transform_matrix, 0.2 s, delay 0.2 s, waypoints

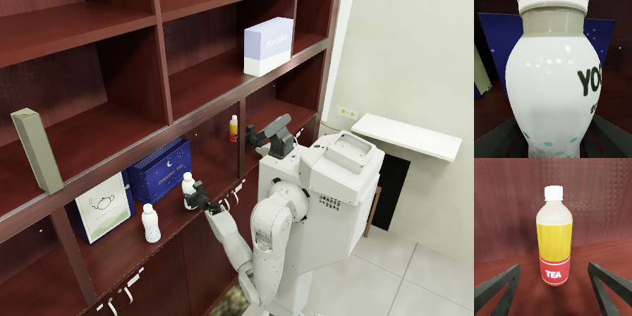R 752 -669 89, 96 -28 1, -28 -96 0, 89. L 618 -8 102, 98 -19 -4, -19 -98 0, 56. Base. Camera -428 1001 1292, 49 -67 -56, -81 -59 0
right matrix: -0.013 -0.276 0.961 0.752 -0.001 -0.961 -0.276 -0.669 1.000 -0.004 0.012 0.089; gripper: 0.089
left matrix: 0.042 -0.191 0.981 0.618 -0.010 -0.982 -0.191 -0.008 0.999 -0.002 -0.043 0.102; gripper: 0.056
base: 0.000 0.000 0.000

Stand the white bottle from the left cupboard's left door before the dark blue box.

right matrix: -0.013 -0.276 0.961 0.752 -0.001 -0.961 -0.276 -0.670 1.000 -0.004 0.013 0.087; gripper: 0.090
left matrix: 0.013 -0.185 0.983 0.622 -0.008 -0.983 -0.185 -0.004 1.000 -0.006 -0.015 0.097; gripper: 0.015
